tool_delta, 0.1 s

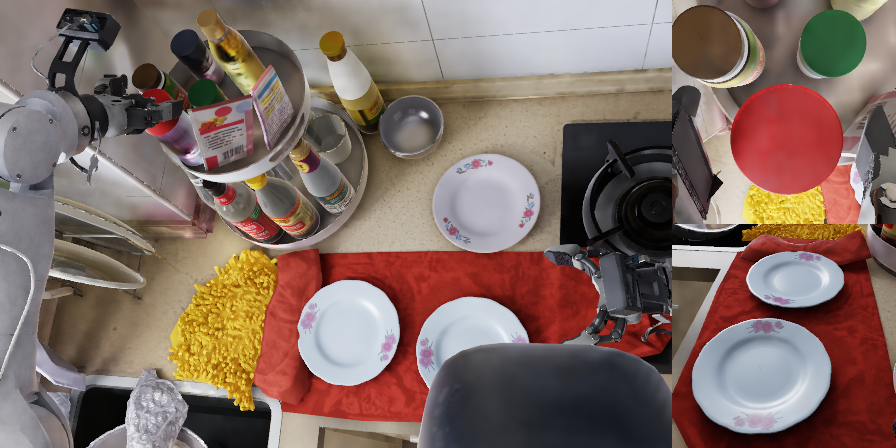R 14 951 220, -100 8 -2, -2 0 100, 121. L -460 714 464, 19 79 58, 95 0 -30, 74. Camera 1131, -26 90 34, 96 28 0

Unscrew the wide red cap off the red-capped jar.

R500500500500500500500 L499500503499500501459
